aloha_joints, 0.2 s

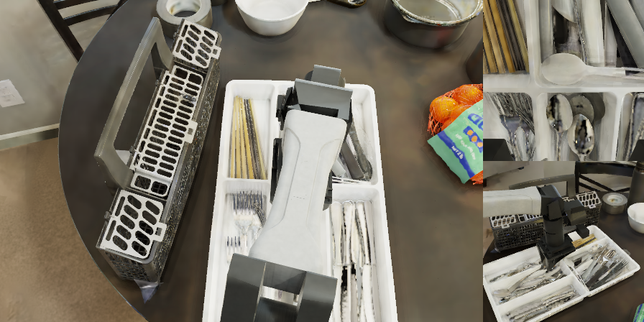R joints -5 142 135 -79 -3 -10, 449 -38 78, 7 4 -100, 9 -100 -4, 38. Camera 146 -12 759, 49 10 -87, 17 -99 -1
[-0.085, 2.470, 2.354, -1.386, -0.047, -0.171, 0.51]

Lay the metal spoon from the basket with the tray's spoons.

[-0.075, 2.607, 2.508, -1.459, -0.003, -0.187, 0.45]
